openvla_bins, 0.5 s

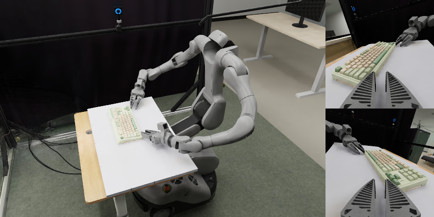R -212 -10 1849, -16 78 -61, -98 -20 -1, 28. L -115 153 1607, -69 -12 71, 72 -24 66, 28. Camera 1074, 0 -83 -56

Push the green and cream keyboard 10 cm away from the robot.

112 126 129 128 128 128 64 122 134 118 128 128 128 64
